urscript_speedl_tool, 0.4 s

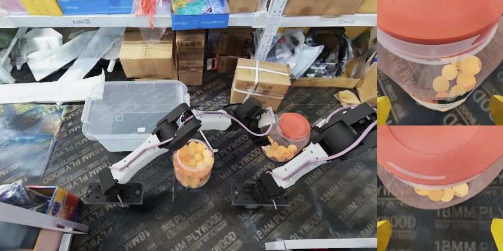R 498 810 383, -35 86 38, 80 6 59, 93. L 338 839 463, 84 54 -1, -1 0 -100, 92. Camera 1011, 0 86 50, 100 0 0

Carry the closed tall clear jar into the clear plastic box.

speedl(in_tool([-0.037, -0.001, 0.067, 0.03, 0.08, -0.05]), a=5) # right
rq_move(1) # right
speedl(in_tool([-0.002, -0.007, 0.012, -0.05, 0.00, 0.03]), a=5) # left
rq_move(4) # left
